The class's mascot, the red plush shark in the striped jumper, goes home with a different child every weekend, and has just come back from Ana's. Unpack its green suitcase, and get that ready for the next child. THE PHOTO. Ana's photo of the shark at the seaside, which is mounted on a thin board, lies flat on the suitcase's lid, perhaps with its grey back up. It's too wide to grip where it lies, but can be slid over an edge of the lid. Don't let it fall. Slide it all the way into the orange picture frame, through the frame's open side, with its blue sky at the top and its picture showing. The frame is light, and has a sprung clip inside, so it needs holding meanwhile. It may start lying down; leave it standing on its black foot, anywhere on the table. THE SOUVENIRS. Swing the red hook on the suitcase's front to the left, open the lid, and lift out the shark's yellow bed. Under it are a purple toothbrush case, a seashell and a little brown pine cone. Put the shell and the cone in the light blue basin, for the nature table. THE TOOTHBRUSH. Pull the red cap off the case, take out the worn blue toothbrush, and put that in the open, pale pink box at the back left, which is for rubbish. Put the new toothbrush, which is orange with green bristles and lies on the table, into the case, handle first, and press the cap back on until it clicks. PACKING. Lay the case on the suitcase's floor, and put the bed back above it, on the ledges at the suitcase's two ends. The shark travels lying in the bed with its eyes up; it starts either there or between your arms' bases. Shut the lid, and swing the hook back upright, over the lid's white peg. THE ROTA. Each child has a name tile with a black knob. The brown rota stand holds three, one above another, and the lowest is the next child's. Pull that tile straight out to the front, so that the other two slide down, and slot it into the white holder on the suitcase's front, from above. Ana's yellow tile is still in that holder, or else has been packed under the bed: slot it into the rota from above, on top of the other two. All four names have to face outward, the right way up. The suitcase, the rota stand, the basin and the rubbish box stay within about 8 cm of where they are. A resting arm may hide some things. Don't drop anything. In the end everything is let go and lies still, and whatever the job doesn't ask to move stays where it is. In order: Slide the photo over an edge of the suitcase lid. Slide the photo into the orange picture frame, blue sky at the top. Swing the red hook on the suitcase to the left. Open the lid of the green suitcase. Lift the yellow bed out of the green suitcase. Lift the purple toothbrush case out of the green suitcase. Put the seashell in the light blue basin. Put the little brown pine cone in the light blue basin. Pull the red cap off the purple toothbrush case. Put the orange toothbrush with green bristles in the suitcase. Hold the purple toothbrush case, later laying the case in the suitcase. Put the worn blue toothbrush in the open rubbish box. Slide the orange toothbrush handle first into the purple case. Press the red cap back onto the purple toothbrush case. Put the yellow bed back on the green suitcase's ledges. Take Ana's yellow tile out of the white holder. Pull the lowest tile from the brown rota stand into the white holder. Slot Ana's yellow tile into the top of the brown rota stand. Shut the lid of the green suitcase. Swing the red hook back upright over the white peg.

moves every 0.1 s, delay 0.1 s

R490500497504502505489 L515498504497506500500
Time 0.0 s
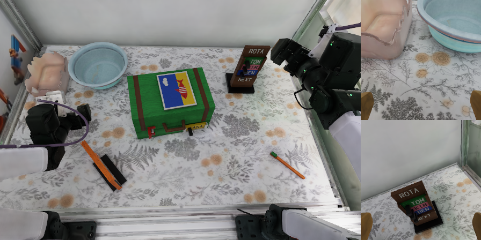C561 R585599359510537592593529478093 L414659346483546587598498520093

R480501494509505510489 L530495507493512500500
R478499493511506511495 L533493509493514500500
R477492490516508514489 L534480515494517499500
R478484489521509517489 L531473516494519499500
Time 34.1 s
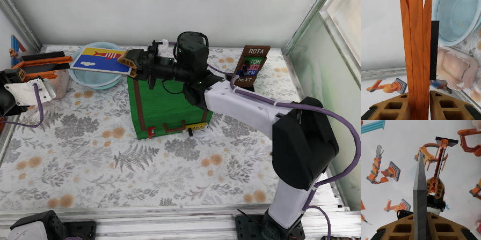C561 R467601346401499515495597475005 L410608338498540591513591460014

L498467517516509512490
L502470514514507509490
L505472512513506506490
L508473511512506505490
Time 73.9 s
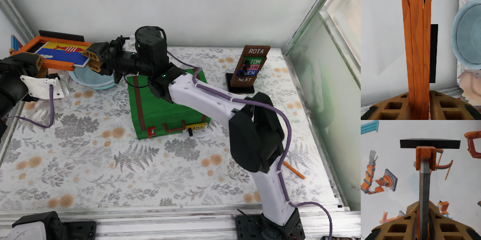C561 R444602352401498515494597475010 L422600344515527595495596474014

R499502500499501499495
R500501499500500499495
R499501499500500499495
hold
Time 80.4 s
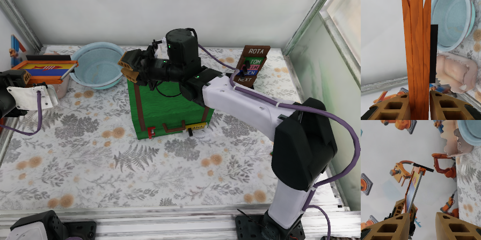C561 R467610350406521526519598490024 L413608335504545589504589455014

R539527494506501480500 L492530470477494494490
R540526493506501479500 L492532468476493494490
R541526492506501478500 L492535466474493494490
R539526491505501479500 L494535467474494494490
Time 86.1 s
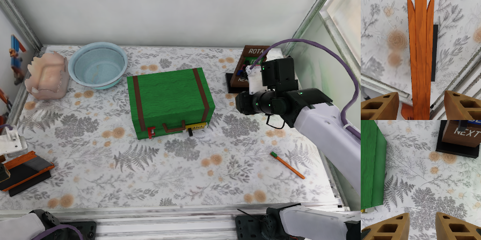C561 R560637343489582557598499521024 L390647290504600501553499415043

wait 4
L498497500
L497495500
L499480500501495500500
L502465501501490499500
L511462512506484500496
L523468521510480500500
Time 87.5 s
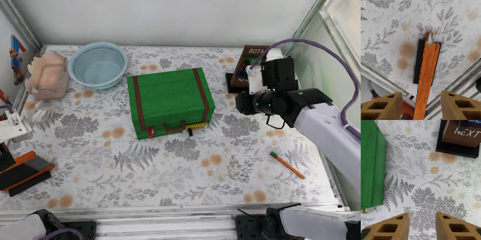C561 R560637343489582557598499521024 L398638296501600508566505425034

L537497528515481498491
L535496531517479498491
L534495533518478498495
L534494533519479497491
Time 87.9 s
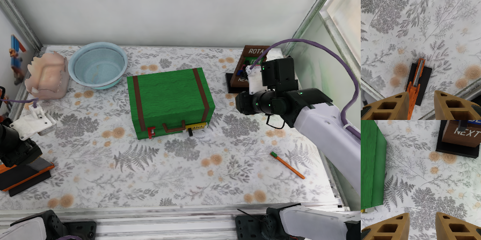C561 R560637343489582557598499521024 L412639301501599516574510433023

L533493533519479497491
L533493533520479496495
L523492530518482497500
L523492529519482496493
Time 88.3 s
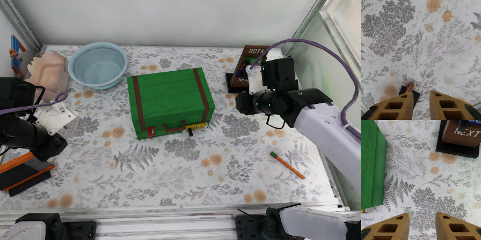C561 R560637343489582557598499521024 L426640306502596527581514443014

L527492530520482495493
L535493531522483493500
L527491529520485493500
L527490529521483492500
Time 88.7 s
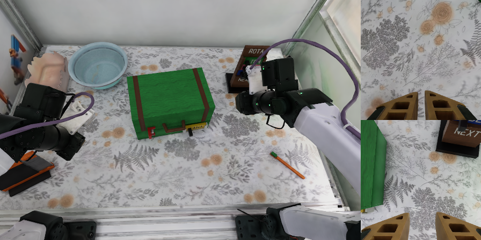C561 R560637343489582557598499521024 L437642309502593536586517452005

L531489529522483491500
L538491528523484490500
L542490527524483488495
L542489528526481487495
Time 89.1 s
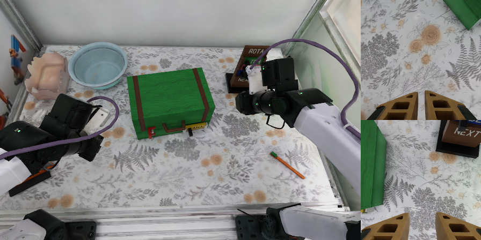C561 R560637343489582557598499521024 L448644311503589546590518461002

L538489527524481487500
L538490525525480485500
L539489523526480484500
L534488521524482485500
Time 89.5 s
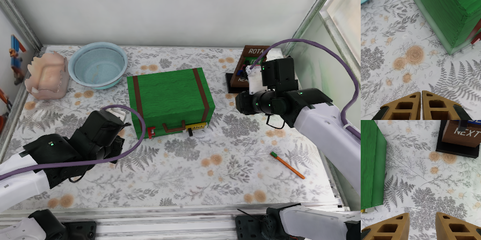C561 R560637343489582557598499521024 L460646313503580559595517473000

L536488520524482483500
L538488518526481482500
L532488516523483484500
L535487513523484482500
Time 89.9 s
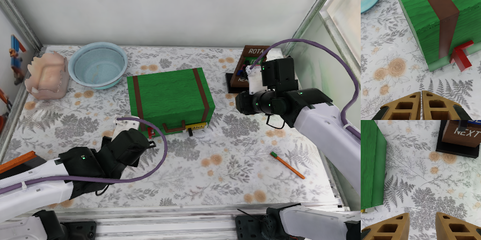C561 R560637343489582557598499521024 L472649313503570571598513483000

L533484514524483481500
L530485513522484482500
L526490509518488485500
L519490509515490488500
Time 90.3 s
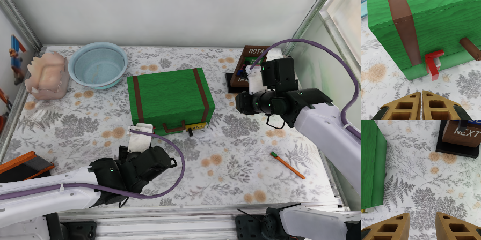C561 R560637343489582557598499521024 L482651313502559581599507493000

L517492508513492490500
L515493506510494492500
L513493506509495493500
L512492506509495493500
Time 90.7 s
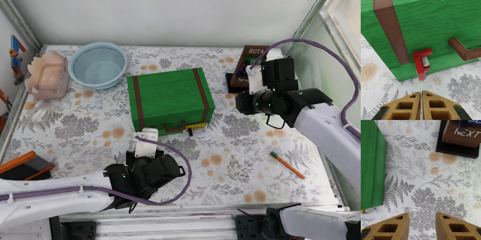C561 R560637343489582557598499521024 L485653312501554584600505496000

L512492507508495494500
L512493506508496494500
L512492506508496494500
L512489507508496493500
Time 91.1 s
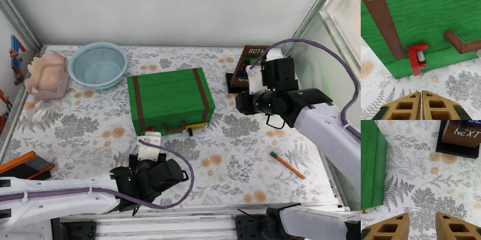C561 R560637343489581557598499521024 L487655311500553585600506496000

L510488508507496493500
L509487509507496493500
L508487509507496493500
L508487509507496493500
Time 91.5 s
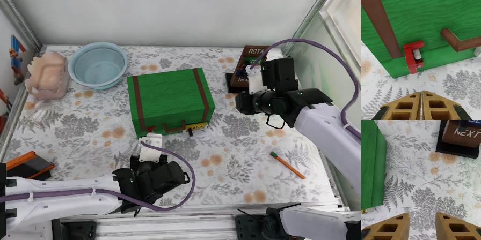C561 R560637343489581557598499521024 L488656311501553585600506496000

L507487509507496494500
L507488507505496494500
L506490506504497495500
L505492504503498496500
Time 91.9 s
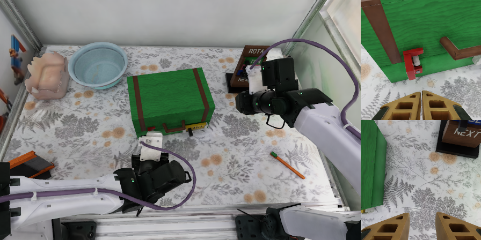C561 R560637343489581557598499521024 L489654312500549587600502499000

L502497502
hold
hold
hold
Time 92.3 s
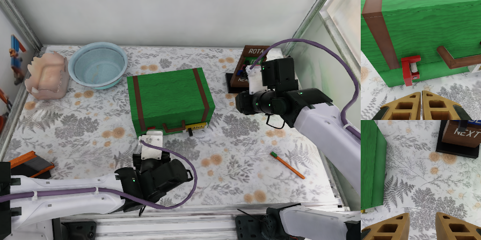C561 R560637343489581557598499521024 L490652313500547588600500500000

L502510511498503501500
L503520522497505502500
L503520521496506503500
L499517517496506502500
L497512511497506501500
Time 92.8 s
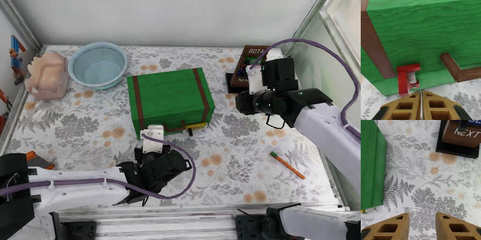C561 R560637343489581557598499521024 L490655319499547588600500501000

L491509505498506500500
L484507501498505500500
L476510496499503501500
L469509496499500501500
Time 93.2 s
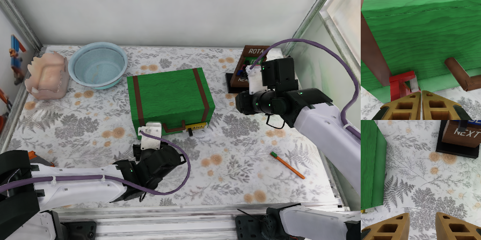C561 R560637343489581557598499521024 L488657321502547588600499499000

L465511491499498503500
L464512487498496506500
L481497482500501507514
L497482477503506508505
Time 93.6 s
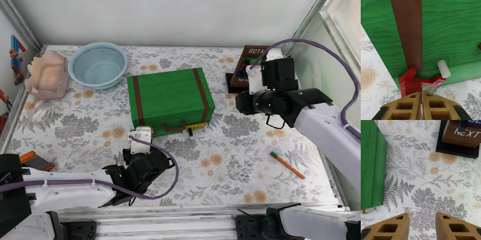C561 R560637343489581557598499521024 L480660319499548588600501500001

L503483481505511514500
L503491488505513520500
L499499497505514526510
L500500500506514528510
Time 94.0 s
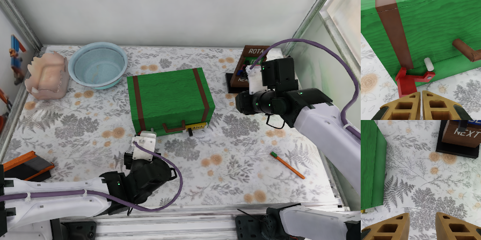C561 R560637343489581557598499521024 L484655315504543590599510491002

L502501501507515529511
L504503501507516529506
L507503500507517529508
L511501499507518528506
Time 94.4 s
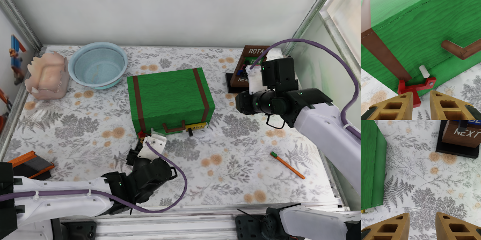C561 R560637343489581557598499521024 L485654316505538592592534480016

L513501499507519527508
L514501498507520526506
L515502498508520526506
L516503497508520526500
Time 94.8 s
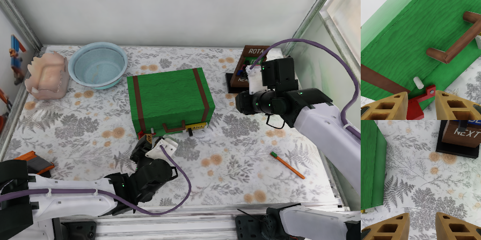C561 R560637343489581557598499521024 L489652317510533594577557472026

L517503497508520526500
L517501496508520526500
L517501497509520525500
L517501496509520525500
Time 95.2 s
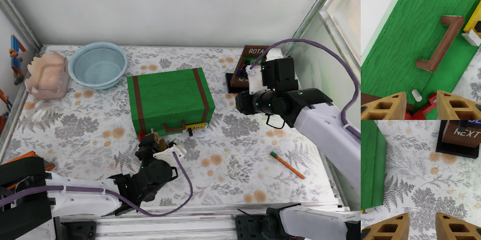C561 R560637343489581557598499521024 L493652318515529595556576468028

L517502497510520525500
L516502497510520525500
L512503496507516519500
L510503496507516517500
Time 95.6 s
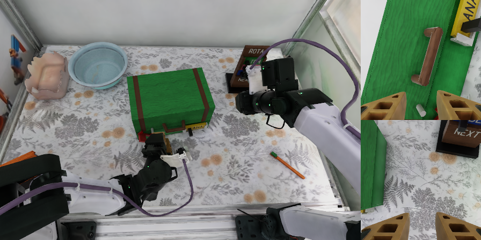C561 R560637343489581557598499521024 L497651319521525594532589469028

L511502496507516517500
L510504496506515516500
L510503496506513514500
L510501497506510511500
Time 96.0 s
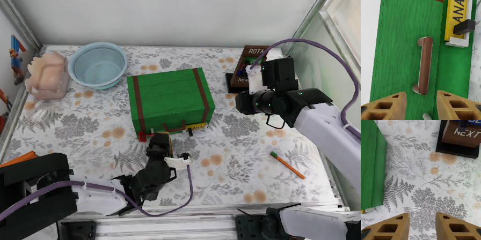C561 R560637343489581557598499521024 L500651319526523594515595473028

L509501498505509508500
L508500498503507505500
L507498498502507502500
L507498497501506500500
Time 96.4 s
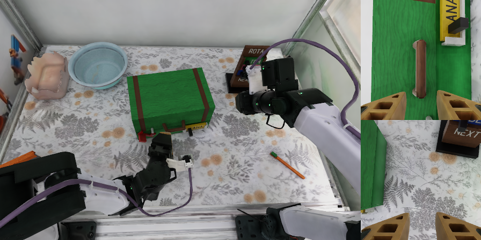C561 R560637343489581557598499521024 L501652319527522594506597476028

L507498497501506500500
L507499497501506500500
L505500498500505500500
L503501498500504500500
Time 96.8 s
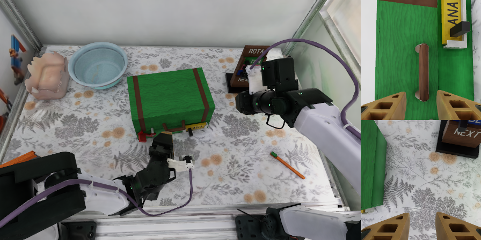C561 R560637343489581557598499521024 L502651319529520593505597477028

L501502498
L499502499
L497503499
L496504500
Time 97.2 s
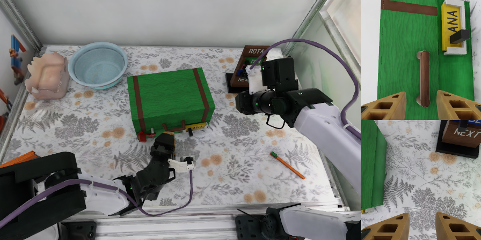C561 R560637343489581557598499521024 L503651318533520592505597477028

L497503500
L498501501
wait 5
L505501510
L511502521501500499500
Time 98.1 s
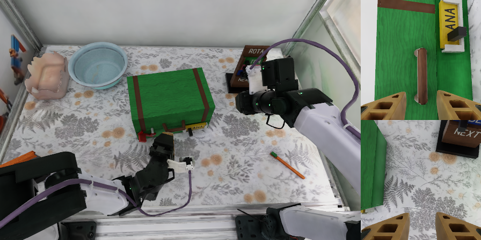C561 R560637343489581557598499521024 L503651319532521592504597477028

L514501524
L517495521502501497500
L514505511496503501500
L511521506490504506500
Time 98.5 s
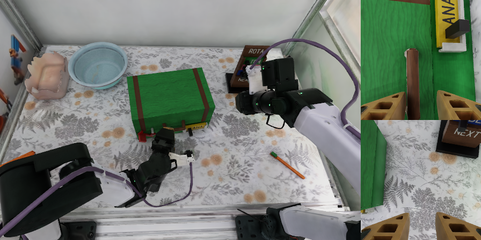C561 R560637343489581557598499521024 L503655325530522593503597476028

L508526503489503508500
L504502504484502505500
L500481504479502502500
L496461507474502500500
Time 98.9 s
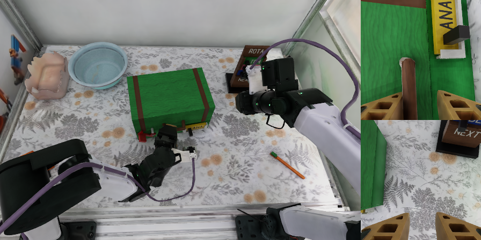C561 R560637343489581557598499521024 L505656327531530590501595469029

L496445511474501496500
L497446515473501495500
L495443521474499493500
L493439532478498492500
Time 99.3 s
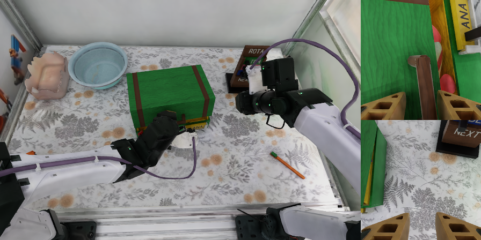C561 R560637343489581557598499521024 L504644332533553578499583445029

L490438540480497492500
L488440547487497493500
L488448550490497495500
L490467543493500498500
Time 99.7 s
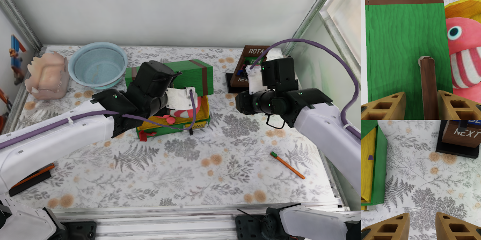C561 R560637343489581557598499521024 L501625347536561570509573432029

L492476537495501500500
L493482530498502501500
L493483533
L491484538501501501500
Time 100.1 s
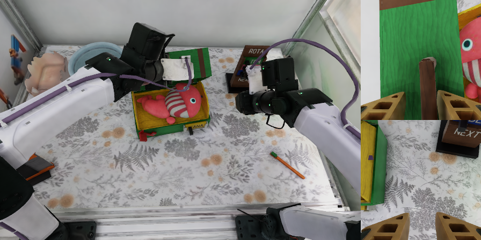C561 R560637343489581557598499521024 L499618360536564568511569429029

L491486537
L490491538502500501500
L490494538
L491496533501500502500
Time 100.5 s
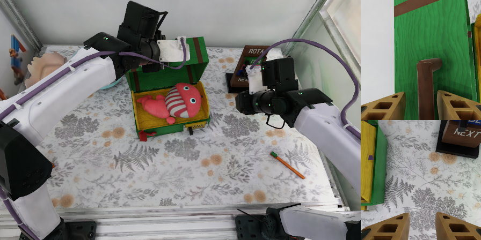C561 R560637343489581557598499521024 L496614373536562570513571431029

L491500532
L491505529
L491501533501500501500
L491497533503498500500
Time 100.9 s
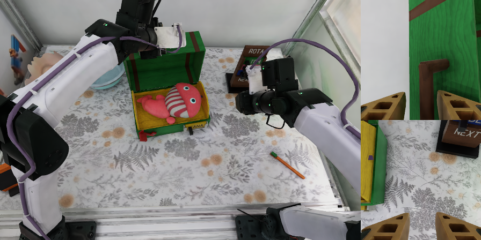C561 R560637343489581557598499521024 L494613385536559572514573433029

L494496522
L497492506502499500500
L499487493502499499500
L497487485501499500500
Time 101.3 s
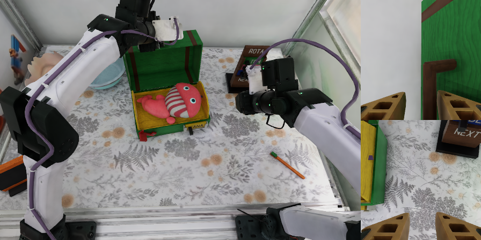C561 R560637343489581557598499521024 L492614392535557574516575435029

L494486479
L491486476498499501500
L491486477497499501500
L493487481497499501500
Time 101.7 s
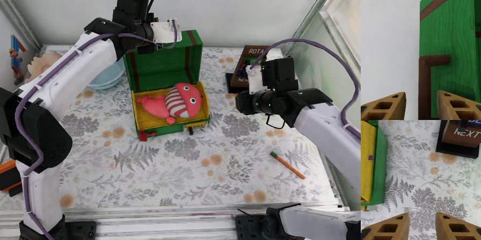C561 R560637343489581557598499521024 L491613390535556575516575436029

L493485481
L492484480498500501500
L492482479499501501500
L492481479
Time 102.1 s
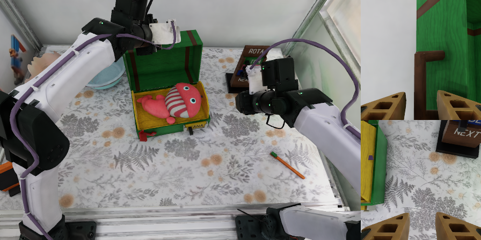C561 R560637343489581557598499521024 L490614388535558574515574435029

L493479480
L495478483
L496477486
L497478487
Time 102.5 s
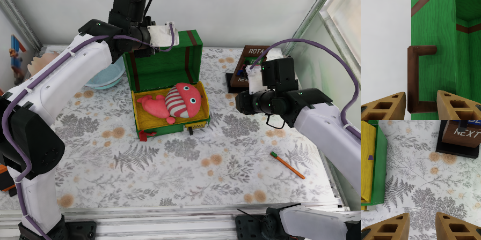C561 R560637343489581557598499521024 L489614386534559573515573434029

L497479487
L497478487
L497478487
L498480489
L498487493
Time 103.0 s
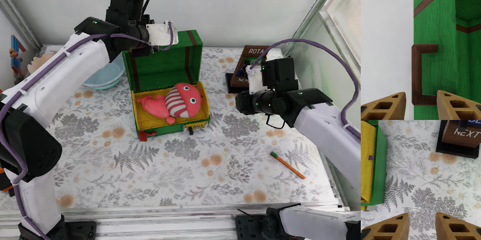C561 R560637343489581557598499521024 L488610384535558573515574434029

L499497498
L500504500
L501506501
L501504502
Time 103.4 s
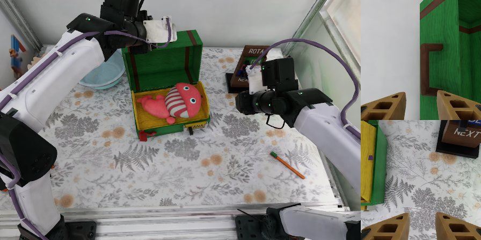C561 R560637343489581557598499521024 L487607382535558574515575435029

L501504502
L501504503
L501503502
L501503502
L501503502
L501503502
L501503503
L500503502
L501503502
L501503502
L501503502
L501502502
hold
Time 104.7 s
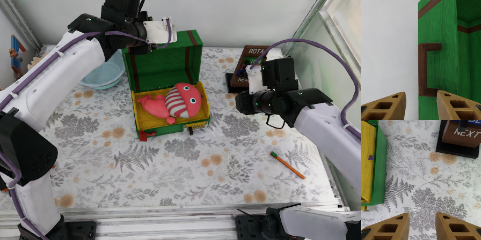C561 R560637343489581557598499521024 L487608382535558573514574434029

L500498501
L500497501
L500497501
R489500507504503501500 L495500495498494496500
R478501513508506503500 L489503489495487492500
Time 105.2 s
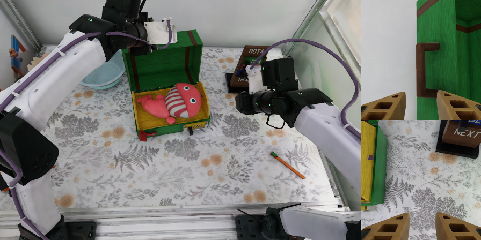C561 R559636343488581557598499521024 L488609382534559573515574434029

R467501514511506503500 L486506483492480488500
R466504512510506503500 L485503478491476486500
R468503511510506503500 L486491476494474484500
R469501512511506503500 L485487476494473483500
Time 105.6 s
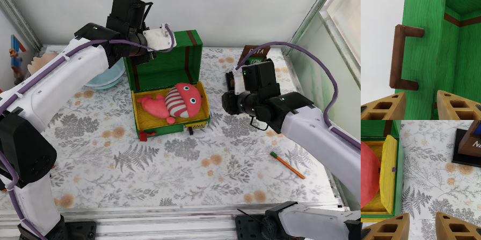C561 R547637345485576563598501522024 L485616380527564572530565431029

R468508508509504502500 L482491476494472483500
R468514504506502500500 L481497476493472483500
R480509502504502500500 L480503474492472484500
R493501503503502500500 L481505473491472484500
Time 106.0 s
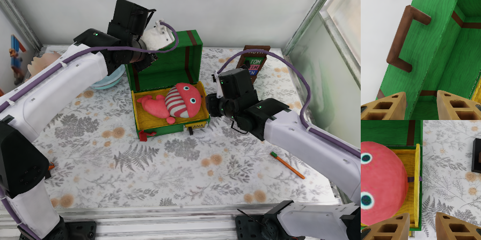C561 R535639345482572567597501524024 L483617375518565573555555437029

R503496504503504500500 L481506473492471484500
R505497504502504500500 L481506473492471484500
R505497504502503500500 L480508473493471484500
R504497503502503500500 L480509474493471484500
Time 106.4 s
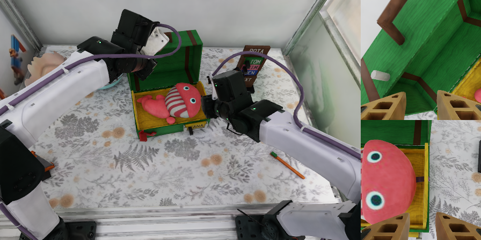C561 R533640345482572568597501525024 L480622370510570571576541450029

R504497504502503500500 L479510473494471485500
R504497503502503500500 L480510474494471485500
R504497503502503500500 L481512473494471485500
R503497503 L481512474495471485500
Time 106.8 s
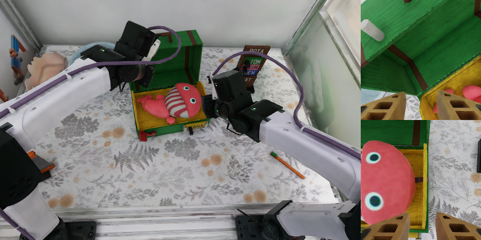C561 R533639345483571568597501524024 L477629365502574567592526469029

R502498502 L481513473495471486500
R502499501 L481514473496471486500
L482512474496473488500
L483510476497476489500
